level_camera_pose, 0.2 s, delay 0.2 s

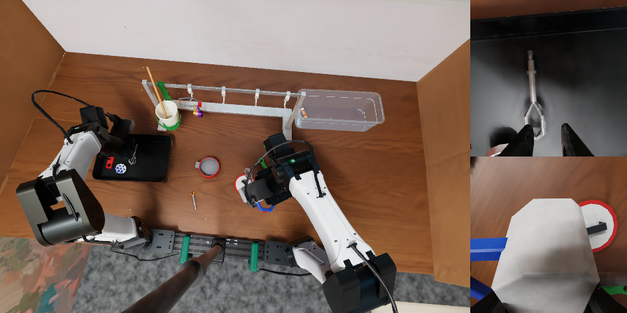R 96 727 148, -24 97 -6, -43 -5 90, 41. L -367 793 313, 5 97 26, 99 -2 -12, 18. Camera 871, 1 94 34, 100 -1 0
R524682287476597494457495590041 L408698328505597526599498488018

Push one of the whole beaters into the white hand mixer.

R524682287476597494457494590000 L406699329501597525600500495018
